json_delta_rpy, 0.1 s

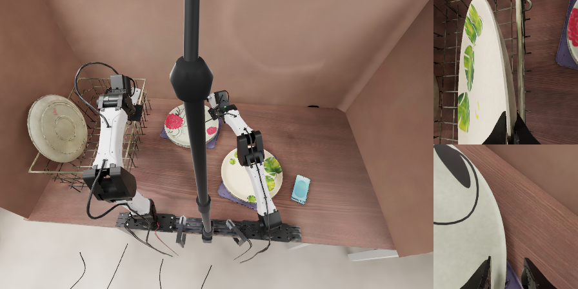R 622 23 78, 64 30 -70, 58 -79 20, 20. L 365 358 303, 50 30 -81, 7 -95 -31, 3. Camera -180 -30 964, 54 2 -84, 8 -100 2

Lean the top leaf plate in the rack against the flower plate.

{"right": {"grip": 0.20}, "left": {"position": {"x": -0.1, "y": -0.4, "z": 0.3}, "grip": 0.00}}
